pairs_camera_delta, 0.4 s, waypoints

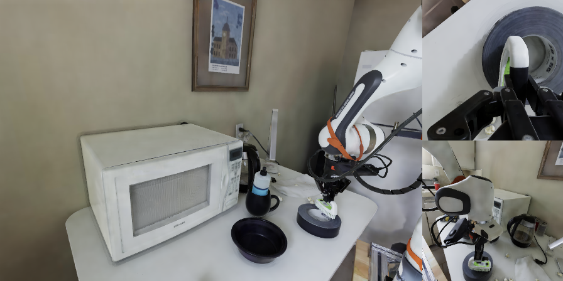R 462 228 804, -3 96 28, -100 0 -9, 21. Camera 544, 4 -96 -28

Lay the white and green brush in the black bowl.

position x=-141 y=-23 z=-78 rotation rx=+0.0 ry=-4.2 rz=-0.6 grip=-20
